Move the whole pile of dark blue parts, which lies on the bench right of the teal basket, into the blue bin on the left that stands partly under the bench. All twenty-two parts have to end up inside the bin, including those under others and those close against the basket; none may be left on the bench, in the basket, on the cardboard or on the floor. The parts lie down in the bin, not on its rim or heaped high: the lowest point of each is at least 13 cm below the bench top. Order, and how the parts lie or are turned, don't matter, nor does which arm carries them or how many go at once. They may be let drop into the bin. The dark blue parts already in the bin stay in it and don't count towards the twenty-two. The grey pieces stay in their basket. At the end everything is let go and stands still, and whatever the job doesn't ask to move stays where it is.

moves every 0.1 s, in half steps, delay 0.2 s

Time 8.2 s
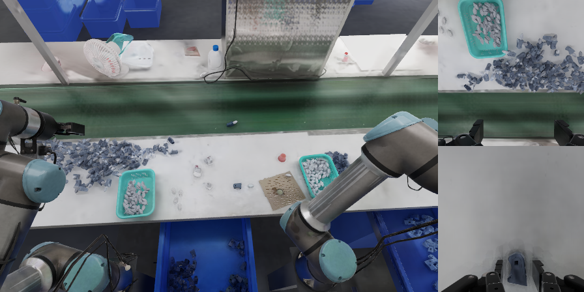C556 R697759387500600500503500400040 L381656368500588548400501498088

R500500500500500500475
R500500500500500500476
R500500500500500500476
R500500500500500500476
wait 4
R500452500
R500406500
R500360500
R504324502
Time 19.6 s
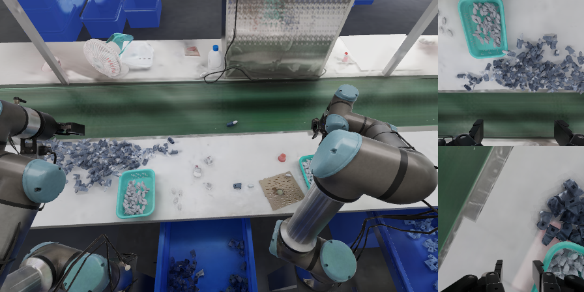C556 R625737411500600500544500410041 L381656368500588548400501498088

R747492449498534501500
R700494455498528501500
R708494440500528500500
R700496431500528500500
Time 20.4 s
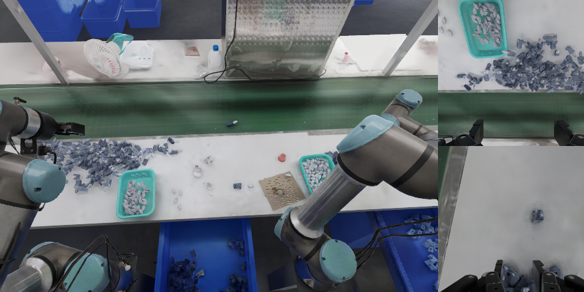C556 R675735399500600500521500402041 L381656368500588548400501498088

R549500474498508501500
R525502487
R512502493
R507502496
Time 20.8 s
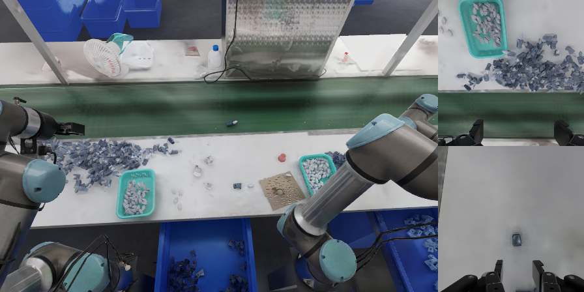C556 R685735395500600500517500401041 L381656368500588548400501498088

R503502497
hold
hold
hold
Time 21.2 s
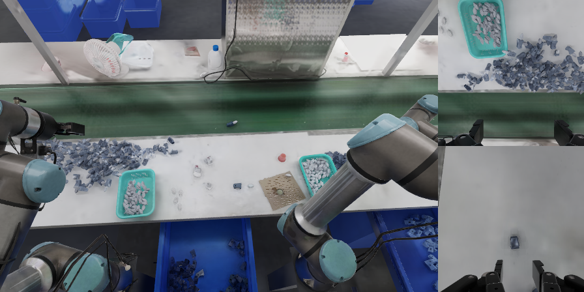C556 R686735394500600500516500401041 L381656368500588548400501498088

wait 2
R504510502500500500495
R511520504500500500495
R515530503500500500495
R519538505
R518542503
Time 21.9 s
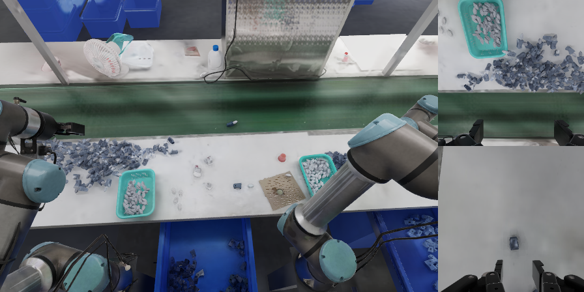C556 R686737394499600500516500401036 L381656368500588548400501498088

R517544504
R513546502
R508548501
R506550500
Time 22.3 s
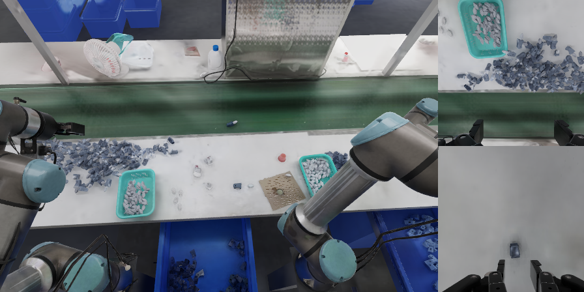C556 R689741395500600500516500401036 L381656368500588548400501498088

R503550500
R500550500
R500550500
R499550498
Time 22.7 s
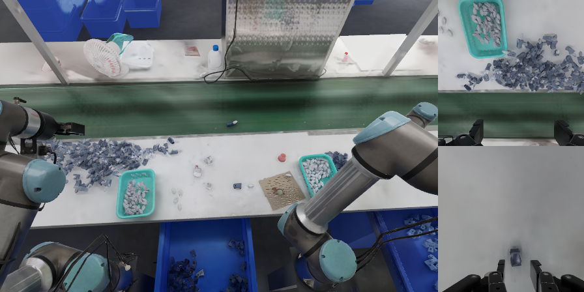C556 R689747395500600500516500401036 L381656368500588548400501498088

R499550498
R499550498
R499550498
R499544498
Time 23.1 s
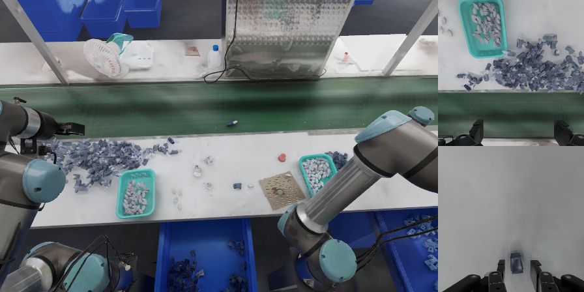C556 R689753395500600500516500401036 L381656368500588548400501498088

R499536498
R499524498500498500465
R499516498500498500465
R499508498500498500465
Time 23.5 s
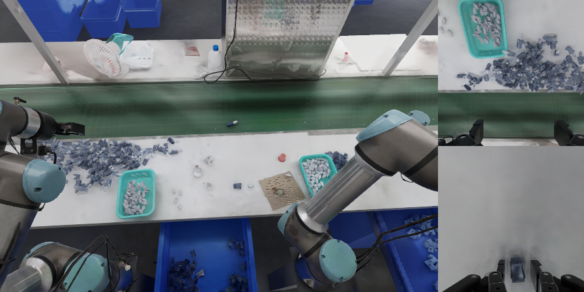C556 R689758395500600500516500401036 L381656368500588548400501498088

R499504498
R499502498500500500480
R500502500500500500482
R500502500500500500482
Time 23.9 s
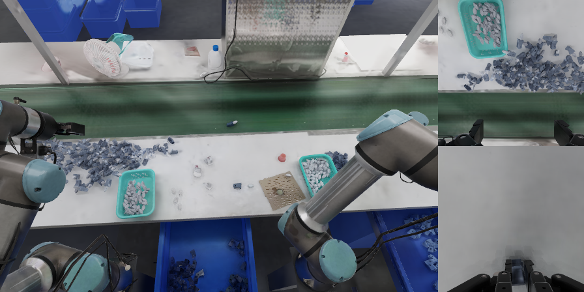C556 R689759395500600500516500401019 L381656368500588548400501498088

R500502500500500500482
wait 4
R499454498
R499408498
R499362498
R501326502
R501358502
R479374497
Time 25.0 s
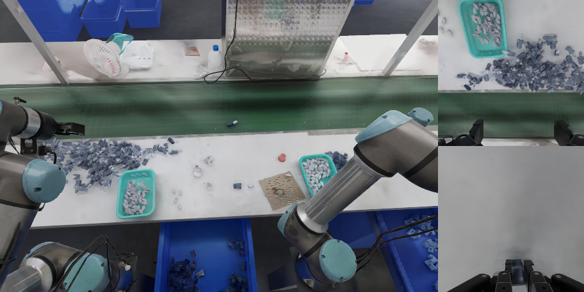C556 R689748395499600499516499401018 L381656368500588548400501498088

R458390494
R458420494
R463444497
R477466498
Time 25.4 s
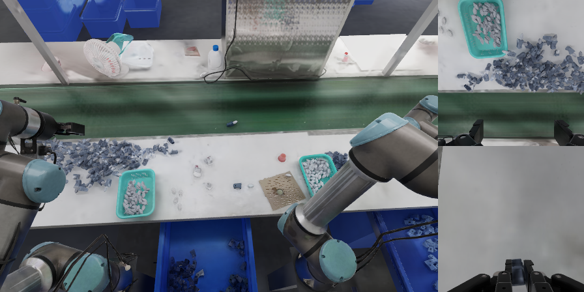C556 R687734394499600499516500401018 L381656368500588548400501498088

R486482499
R492490499
R496494501
hold
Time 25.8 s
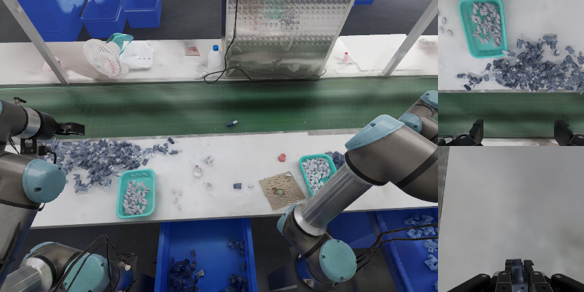C556 R684730394500600500516500401018 L381656368500588548400501498088

hold
hold
hold
hold
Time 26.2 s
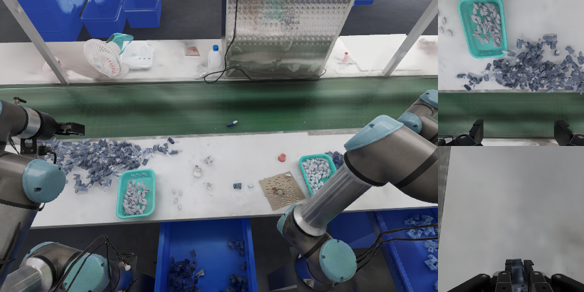C556 R684729394500600500516500401018 L381656368500588548400501498088

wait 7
R491500502
R469502516500496500490
R432506531500490500490
R382510552500484500490
R331510569500476500490
R280514581502470499490
R232518582502462499490
R279514561500470500490
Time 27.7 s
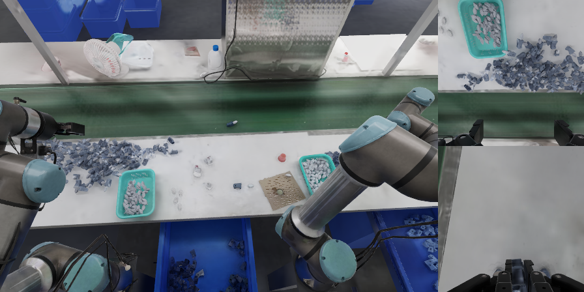C556 R669731401500600500524500403018 L381656368500588548400501498088

R246516552500464500490
R213520535500460500490
R264516524500468500490
R221520505500462500490
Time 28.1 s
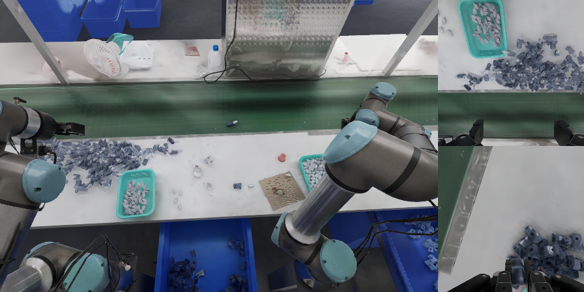C556 R639733409500600500537500407018 L381656368500588548400501498088

R293514497500470500490
R247520476500464500490
R202524448500456500490
R253520449500464500490
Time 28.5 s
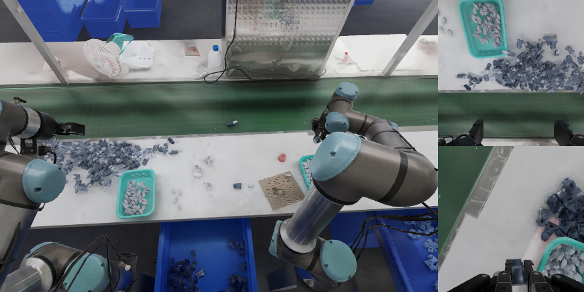C556 R610735410500600499550500414018 L381656368500588548400501498088

R218524416500456500490
R293518431500468500490
R261522396500460500490
R237526358500454500490
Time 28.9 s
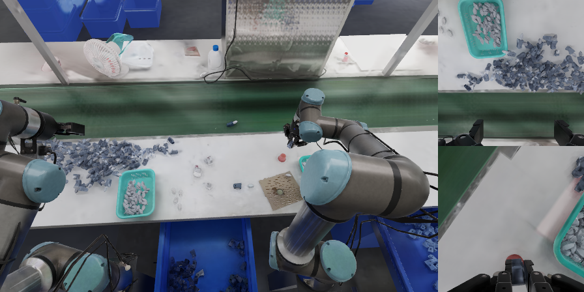C556 R577738404500600499564500423018 L381656368500588548400501498088

R285522375500462500490
R268526337500456500490
R335520372500468500490
R321524337501462502490
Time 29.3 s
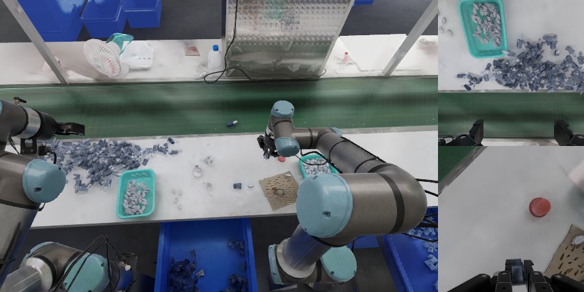C556 R549741390500600499576499435018 L381656368500588548400501498088

R315528303501456502490
R352522334501464502490
R353526304500460500490
R366528286500458500490
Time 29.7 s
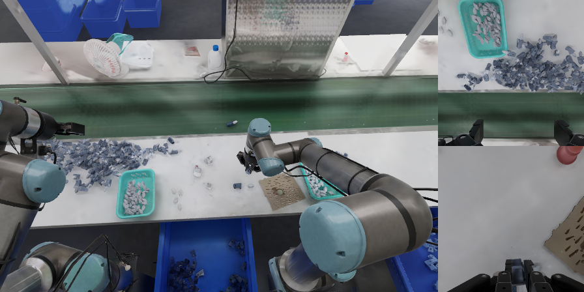C556 R528744370500600500586500448018 L381656368500588548400501498088

R400522325500466500490
R410524309502464499490
R424524305502462499490
R435526296500462500490
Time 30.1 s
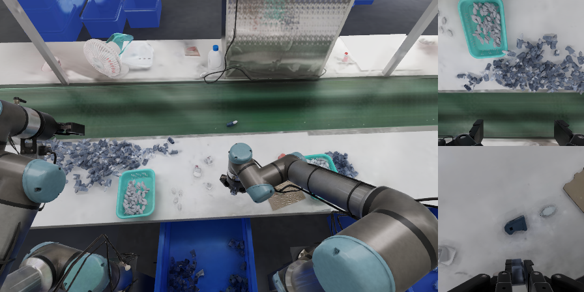C556 R513747348500600499593500462018 L381656368500588548400501498088

R449524300500462500490
R463522319500466500490
R477518352500472500490
R487514391500480500490
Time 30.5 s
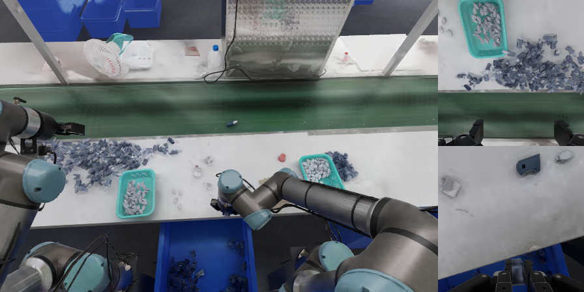C556 R505750325500600500597500477018 L381656368500588548400501498088

R493508430500488500490
R496506459500494500490
R499502477
R500502487
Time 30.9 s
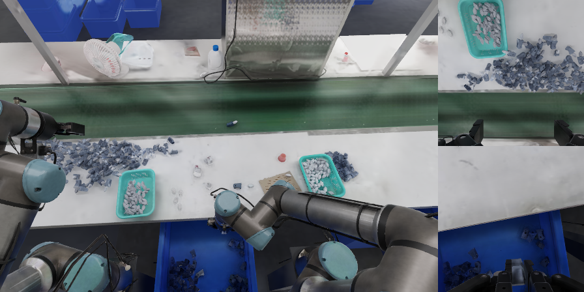C556 R503752312500600500599500485018 L381656368500588548400501498088

R502500493
R502500496
hold
hold
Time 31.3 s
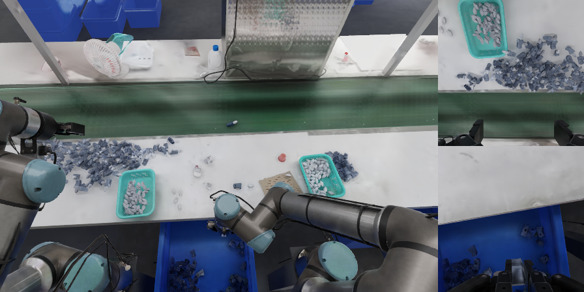C556 R503752311500600500599500485018 L381656368500588548400501498088

hold
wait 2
R500494500500500500533
R500490500500500500533
R500490500500500500533
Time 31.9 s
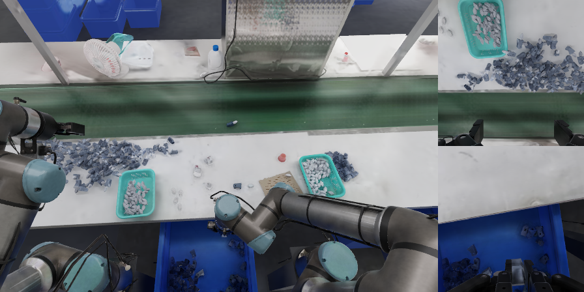C556 R504752311500600500599500485018 L381656368500588548400501498088

R498492501500500500533
R498494501500500500522
R498496501500500500507
hold
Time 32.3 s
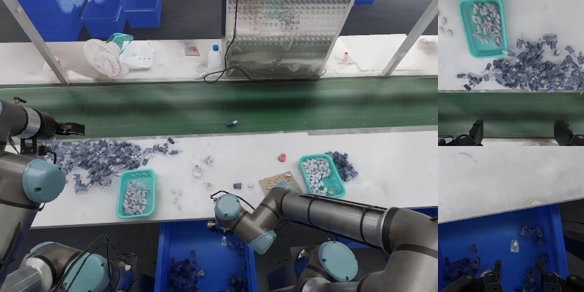C556 R504751311500600500599500485052 L381656368500588548400501498088

hold
hold
R500498506
R502498521500508500500
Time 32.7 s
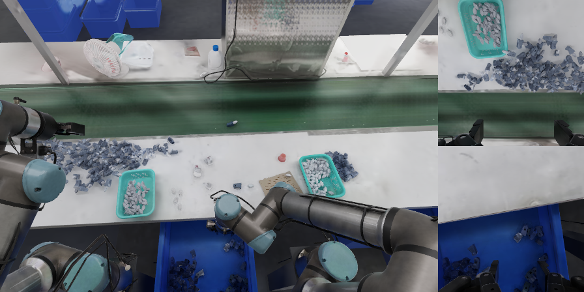C556 R504751311500600500599500485051 L381656368500588548400501498088

R509496548500518500500
R520494580500532500500
R533492614500546500500
R549488645500560500500
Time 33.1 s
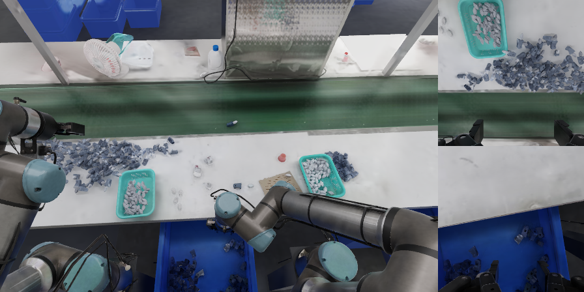C556 R504750314500600500598500481051 L381656368500588548400501498088

R570486673500574500500
R595484697500586500500
R624482715500596500500
R654480726500604500500
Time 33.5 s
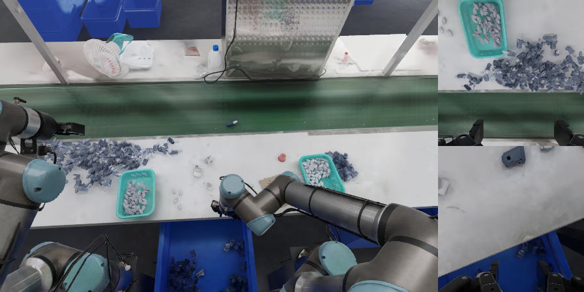C556 R510748332500600500590500457051 L381656368500588548400501498088

R630484676500582500500
R655482675500586500500
R685482673500594500500
R656486635500574500500
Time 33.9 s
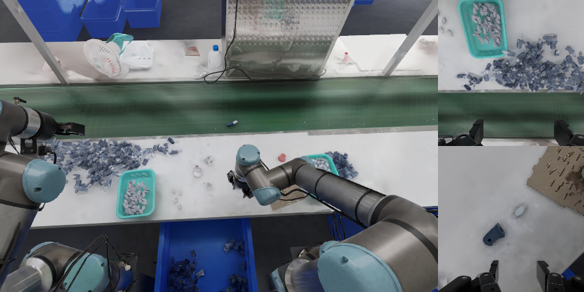C556 R526746357500600500567500426051 L381656368500588548400501498088

R692484641500586500500
R728482637500594500500
R688486605498576501500
R725484603498588501500
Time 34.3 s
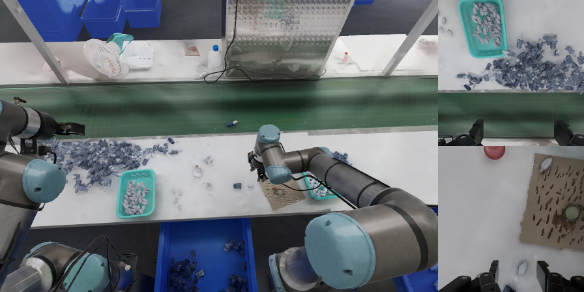C556 R546744375500600501537501407051 L381656368500588548400501498088

R756482590498594501500
R709486567497576500500
R744484556499586498500
R765482538499592498500
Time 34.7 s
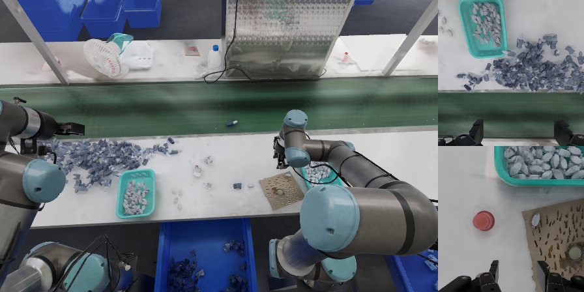C556 R574741388500600500501500400051 L381656368500588548400501498088

R717486524500574500500
R741486509500580500500
R751486490500582500500
R700490486500566500500
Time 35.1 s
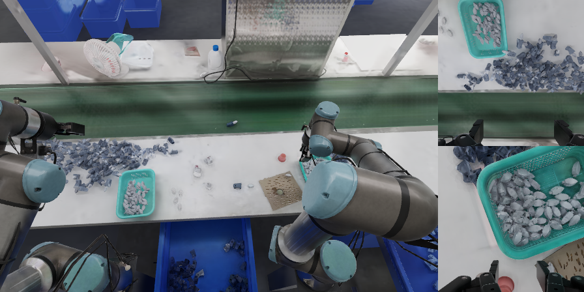C556 R602739392500600500468500405051 L381656368500588548400501498088

R713488470500570500500
R714488456498570501500
R719488443498572501500
R713488433498572501500
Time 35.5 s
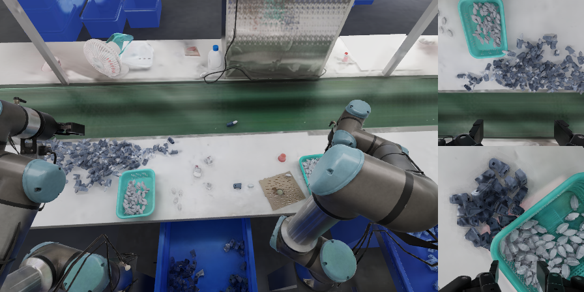C556 R628737391500600500442500419051 L381656368500588548400501498088

R688490431500564500500
R653492436500554500500
R612494450500538500500
R573498465500526500500
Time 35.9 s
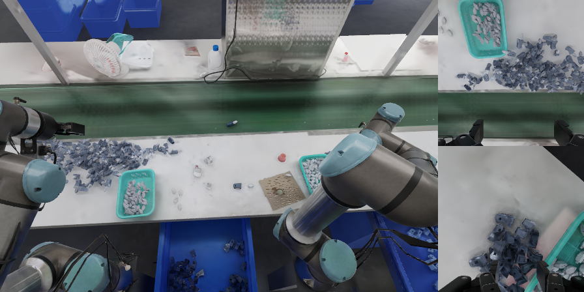C556 R652736383500600500421500438051 L381656368500588548400501498088

R542500478500514500500
R521502488500508500500
R510502494
R505502496
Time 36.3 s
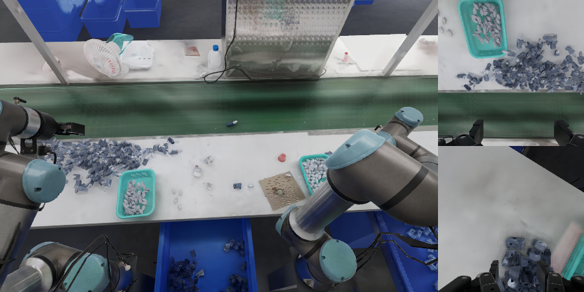C556 R660735379500600500415500447051 L381656368500588548400501498088

R503502497
hold
hold
hold
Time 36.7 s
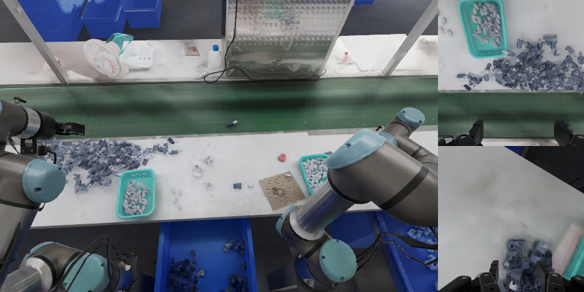C556 R661735379500600500415500448051 L381656368500588548400501498088

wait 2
R502512496
R504520492
R507528489
R507534486
R507538486
R508540488
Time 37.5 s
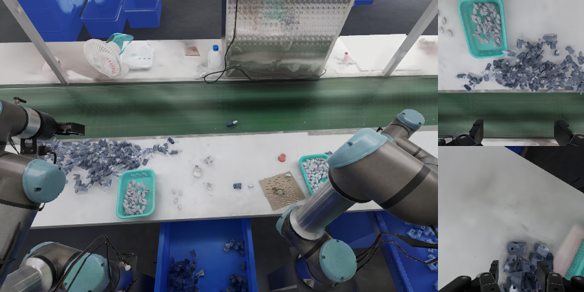C556 R662737378500600500415500448051 L381656368500588548400501498088

R507542489
R505542490
R505544493
R502544496
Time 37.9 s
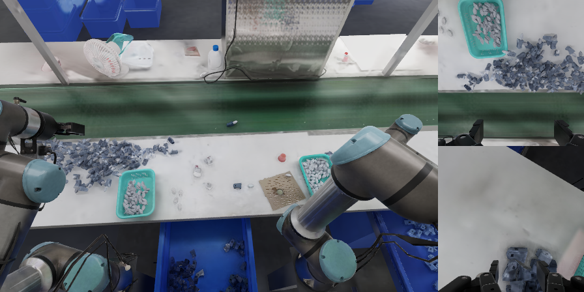C556 R662742377500600500415500448051 L381656368500588548400501498088

R502544499
R502544499
R500544500
R500544500
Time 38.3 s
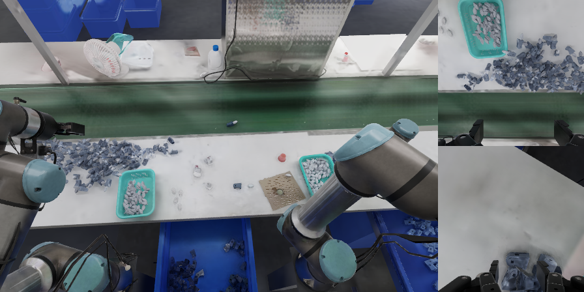C556 R663748376500600500415500448051 L381656368500588548400501498088

R500544500
R500544500
R500544500
R500544500
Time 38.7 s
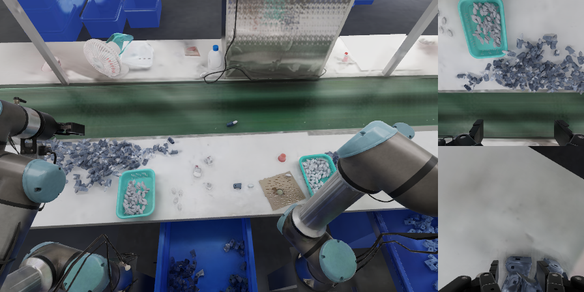C556 R663753376500600500415500448051 L381656368500588548400501498088

R500538500
R500530500
R500520500500500500460
R500512500500500500460
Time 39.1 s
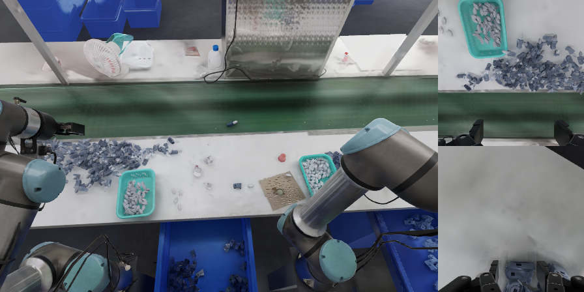C556 R663758376500600500415500448051 L381656368500588548400501498088

R500506500500500500460
hold
R500502500500500500462
R499502498498500501462
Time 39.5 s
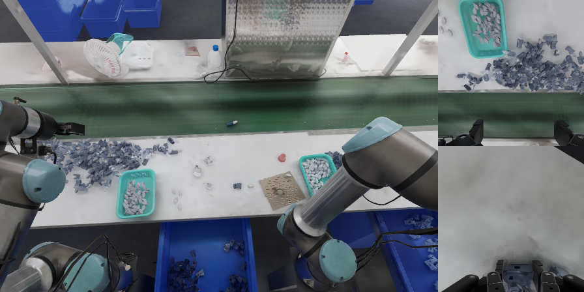C556 R663759376500600500415500448039 L381656368500588548400501498088

R499502498498500501462
hold
hold
hold
hold
